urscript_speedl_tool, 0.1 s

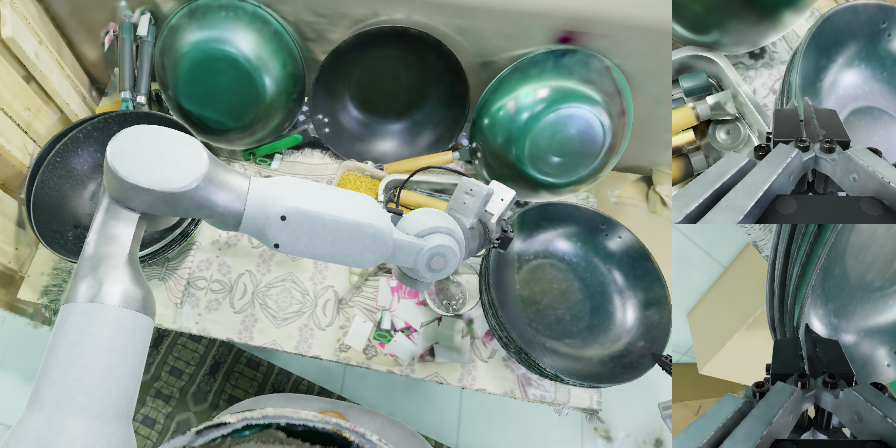R 536 811 104, -2 85 53, -60 -43 68, 4. L 312 784 338, 64 66 39, 69 -27 -67, 4. Camera 939, 0 92 39, 100 0 0

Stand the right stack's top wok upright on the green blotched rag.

speedl(in_tool([-0.013, 0.009, -0.037, 0.00, 0.00, 0.00]), a=5) # right
rq_move(255) # right
speedl(in_tool([0.031, 0.017, -0.027, 0.00, 0.00, 0.00]), a=5) # left
rq_move(255) # left
